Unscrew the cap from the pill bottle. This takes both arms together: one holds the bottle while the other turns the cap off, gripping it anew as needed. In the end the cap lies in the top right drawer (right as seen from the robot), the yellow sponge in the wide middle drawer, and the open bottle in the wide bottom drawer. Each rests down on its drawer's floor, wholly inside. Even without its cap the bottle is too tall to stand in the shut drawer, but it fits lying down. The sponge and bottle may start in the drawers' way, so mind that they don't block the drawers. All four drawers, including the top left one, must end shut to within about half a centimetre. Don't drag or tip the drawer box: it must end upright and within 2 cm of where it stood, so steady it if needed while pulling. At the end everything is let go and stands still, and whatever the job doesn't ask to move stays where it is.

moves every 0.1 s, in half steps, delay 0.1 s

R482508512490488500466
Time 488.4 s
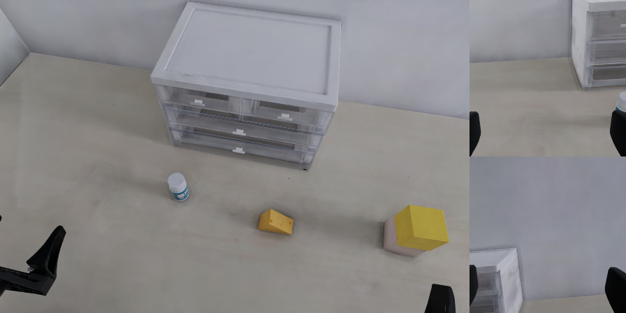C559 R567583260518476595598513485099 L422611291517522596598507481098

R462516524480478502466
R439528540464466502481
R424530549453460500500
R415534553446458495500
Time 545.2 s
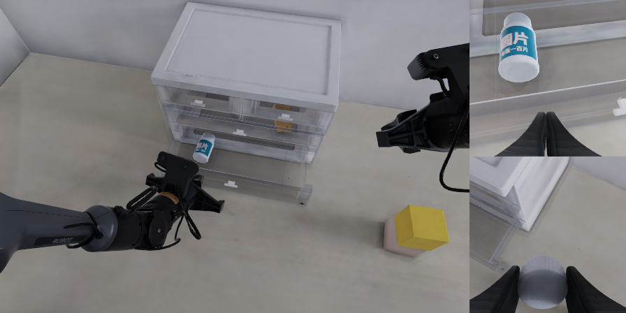C559 R564592318485583554597501525034 L483649331528564572593501463000

L524498593
L520498584
L516500564
L512500547
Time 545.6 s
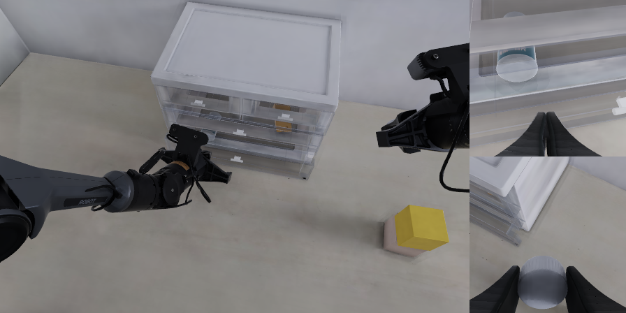C559 R564592318485583554597501525034 L486650346529564572593501462000

L507500525
L504498511
L503498505
L501498506
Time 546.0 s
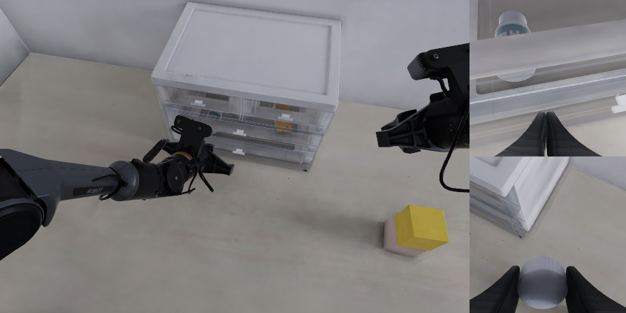C559 R564592318485583554597501525034 L487650350529564571592502461000

L501496506
L501496504
L501498504
L501498504
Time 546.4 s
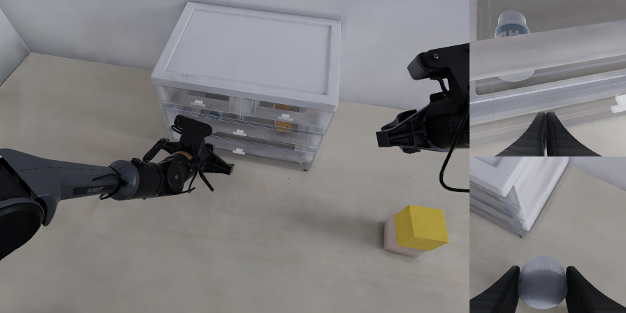C559 R564592318485583554597501525034 L488650350529564571592501461000

L500498502
hold
hold
L496490472
L492482444
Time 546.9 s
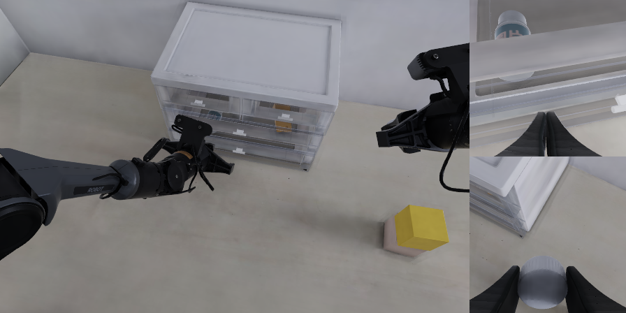C559 R564592318485583554597501525034 L487650350529564571592501461000

L519452435514500499540
L554424435526502499540
L584404454536500496538
L595396466538496498518
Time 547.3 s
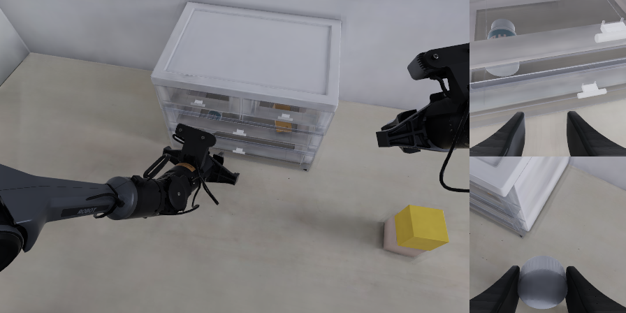C559 R564592318485583554597501525034 L492643342530558576592504461037

L599392477538488494506
L598392481535484493500
L596402480527478492500
L594410478521476492500
